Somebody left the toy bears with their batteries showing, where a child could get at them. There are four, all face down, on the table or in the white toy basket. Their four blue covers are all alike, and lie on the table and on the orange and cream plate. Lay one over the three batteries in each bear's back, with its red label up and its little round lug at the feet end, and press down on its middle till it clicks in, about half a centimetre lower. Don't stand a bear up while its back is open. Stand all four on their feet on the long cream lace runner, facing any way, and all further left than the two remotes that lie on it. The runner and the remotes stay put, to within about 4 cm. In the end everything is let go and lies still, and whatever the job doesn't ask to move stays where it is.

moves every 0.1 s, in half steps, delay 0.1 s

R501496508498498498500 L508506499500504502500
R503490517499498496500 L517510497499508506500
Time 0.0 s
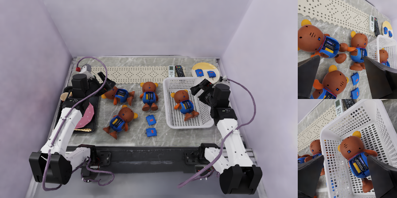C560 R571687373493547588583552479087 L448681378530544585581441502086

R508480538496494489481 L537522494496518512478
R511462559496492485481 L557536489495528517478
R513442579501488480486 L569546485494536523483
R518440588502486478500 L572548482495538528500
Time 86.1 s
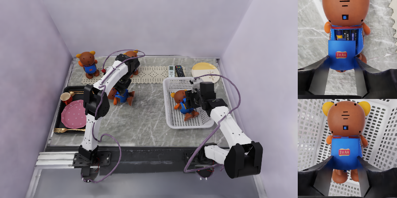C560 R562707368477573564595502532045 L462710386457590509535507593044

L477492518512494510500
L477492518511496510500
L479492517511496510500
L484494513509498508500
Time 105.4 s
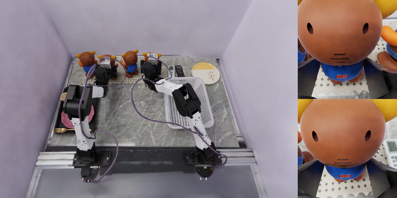C560 R508711441510522597600497491081 L435712435499516599600506500081

R497444506528506513490 L503456509516500499490
R499448504526506512490 L503468507510500500490
R497454504524506512490 L502478502506500499490
R499452504522506512490 L502484502
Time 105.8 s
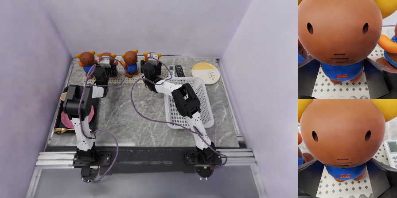C560 R508712441510520598600498490081 L435708436499510599600506500081

R499452504523506510490 L502488500
R500452502521506510490 L502488500
R500452502521506510490 L502488500
R498452502521506510490 L500488500
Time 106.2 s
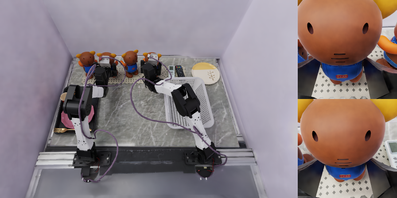C560 R508712442510519598599499490081 L435708436499510600600506500081

R500452502521506510490 L500488500
R500452502519504509490 L500490500
R499452504519504509490 L500490500
R499452506517502509490 L500490502
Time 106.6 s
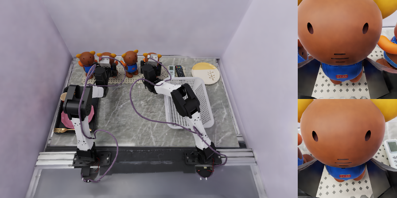C560 R508712441512517598599499488081 L435708436499510600600506500081

R497452508515502509490 L498490502
R495456507512500510490 L500492502
R495464505509498508490 L500494502
R493470503507498507490
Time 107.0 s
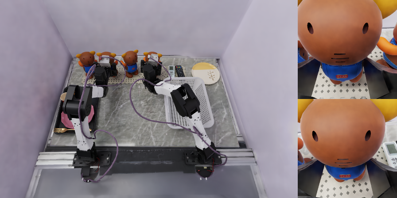C560 R508710442513513598599501487081 L435706436499509600600505500081

R496476501505498505490
R496478501
R496482501
R496484499
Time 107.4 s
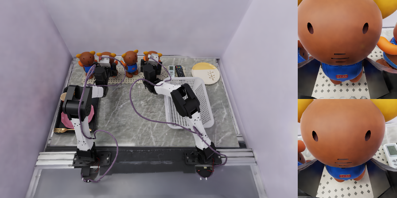C560 R508708442513511599599502487081 L435707436499510600600506500081

R498484500 L500496502
R496484499 L500496502
R496484499
R496486499
